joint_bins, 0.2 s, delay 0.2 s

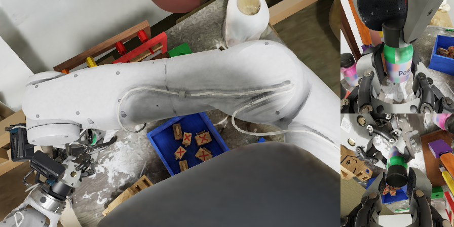R joints 7 -103 -21 -61 7 -2 72, 380 118 153, 0 1 -100, 97 -23 0, 35. L joints 35 -50 27 -71 29 2 66, 385 111 102, 58 -81 8, -81 -58 0, 41. Camera 181 7 1022, 19 -8 -98, -38 -92 0

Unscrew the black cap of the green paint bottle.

131 127 123 128 97 62 105 0 128 128 128 128 128 128 128 0
